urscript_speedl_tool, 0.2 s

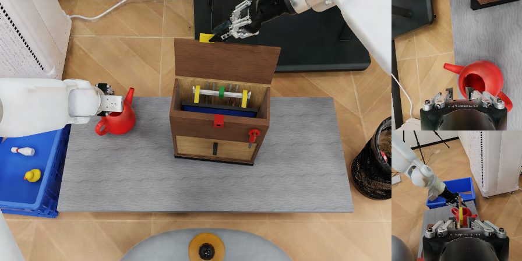R 39 632 538, -80 60 -2, 12 18 98, 22. L -255 938 551, 5 85 53, -8 53 -85, 27. Camera 1233, 0 90 43, 100 0 0

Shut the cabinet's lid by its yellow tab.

speedl(in_tool([-0.002, 0.001, 0.023, -0.01, -0.02, 0.00]), a=5) # right
rq_move(199) # right
speedl(in_tool([0.000, 0.000, 0.000, 0.00, 0.00, 0.00]), a=5) # left
rq_move(186) # left
